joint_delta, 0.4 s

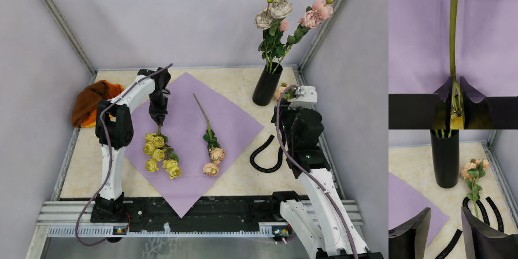R joints 3 43 37 -5 10 2, 313 -316 245, 97 -12 -20, -12 -99 0, 40. L joints -19 133 115 -75 -1 -17, 384 162 47, -3 2 -100, -5 -100 -1, 10. Camera -112 -20 851, 49 3 -87, 0 -100 -3

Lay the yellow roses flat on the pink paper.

R500500500500500500501 L503504455559504484490
